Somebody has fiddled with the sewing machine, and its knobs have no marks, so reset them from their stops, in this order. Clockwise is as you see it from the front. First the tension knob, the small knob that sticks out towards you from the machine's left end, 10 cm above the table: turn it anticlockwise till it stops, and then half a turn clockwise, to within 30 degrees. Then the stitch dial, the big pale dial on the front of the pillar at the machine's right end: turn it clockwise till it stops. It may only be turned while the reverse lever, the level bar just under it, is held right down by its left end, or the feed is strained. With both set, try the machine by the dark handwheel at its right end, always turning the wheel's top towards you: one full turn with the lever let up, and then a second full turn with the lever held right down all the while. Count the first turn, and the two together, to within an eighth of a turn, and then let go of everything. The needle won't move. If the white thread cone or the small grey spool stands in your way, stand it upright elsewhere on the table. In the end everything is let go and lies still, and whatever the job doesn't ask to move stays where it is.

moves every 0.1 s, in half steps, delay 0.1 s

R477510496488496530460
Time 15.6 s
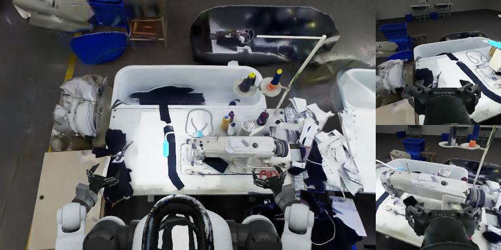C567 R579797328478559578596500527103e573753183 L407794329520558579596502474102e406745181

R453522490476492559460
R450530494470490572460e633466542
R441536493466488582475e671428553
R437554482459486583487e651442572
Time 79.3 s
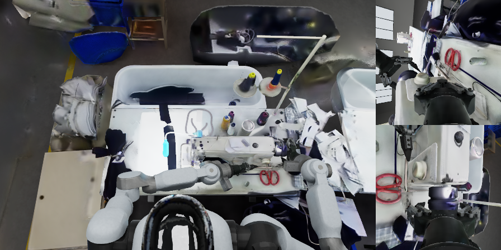C567 R612820357488581558499442581097e619748223 L584832335586547523458588479000e432778300

R499504496498500501492
R499504498500500500492
R500502500500500500492
R499502498500500500492
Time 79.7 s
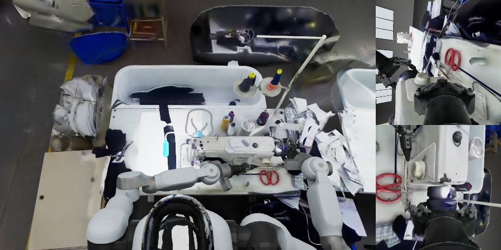C567 R612820357488581557499443582087e620747224 L584832335586547523458588479000e432778300

R499502498500500500492
R499502498500500500492
R500500500500500500492
R498500501500500500492
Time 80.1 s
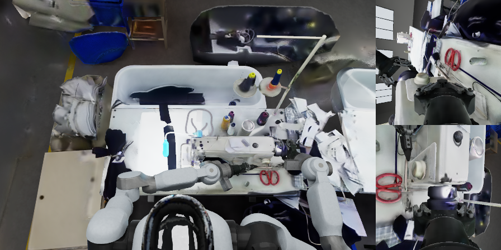C567 R612820357488582557499443582077e620747224 L584832335586547523458588479000e432778300

R498500501500500500492
R500500500500500500495
R500500500504500499495
R499500498506500500506
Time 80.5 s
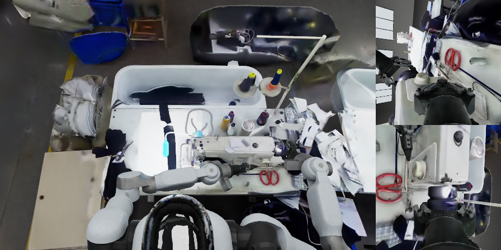C567 R612820357488581557499443582076e619748224 L584832335586547523458588479000e432778300

R499500498513500499500
R499502498517500500500
R499502498523500499500
R499502498528500500500
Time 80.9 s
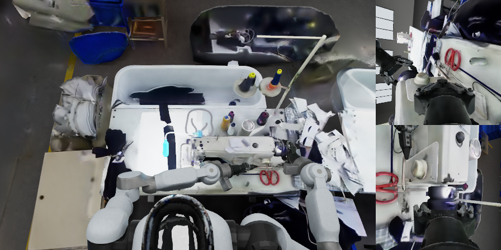C567 R612820357489574566498434575076e615750218 L584832335586547523458588479000e432778300

R499502498533500502500
R499502498535500501500
R499504498535500501500
R499504498535500501500 Le500494511
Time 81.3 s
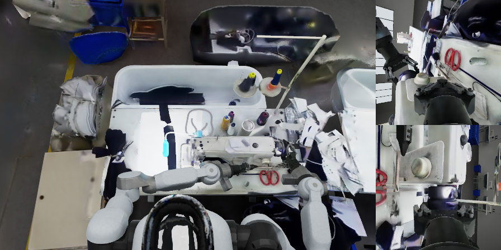C567 R612818359489555583498416555076e606756210 L584832335586547523458588479000e432778300

R499504498535500501500 Le500492511
R500504500535500501500
R502504499535500501500
R502506499535500501500
